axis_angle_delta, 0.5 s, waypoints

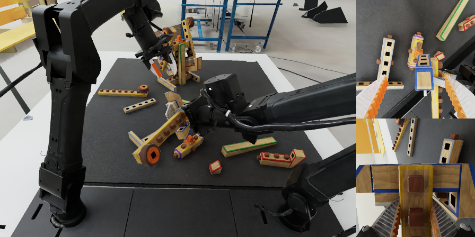R 247 -4 178, 61 62 -49, -29 -40 -87, 31. L 353 56 276, -8 -46 -88, -49 -75 44, 63. Camera -218 11 557, 77 0 -64, 1 -100 1

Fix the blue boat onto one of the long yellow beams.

right position: 0.0 0.0 -0.1; rotation: -0.72 0.61 -0.32 0.2; gripper: 2.0
left position: 1.2 -2.4 -2.6; rotation: -0.38 0.10 -0.92 2.9
